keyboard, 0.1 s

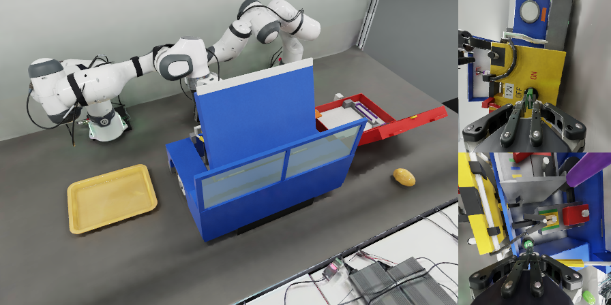R -90 830 950, 11 97 -23, 25 -25 -93, 0. L -26 987 1146, 41 -2 -91, -14 99 -9, 13. Camera 1077, 0 71 70, 100 0 0

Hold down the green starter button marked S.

L> i1 l2 x13
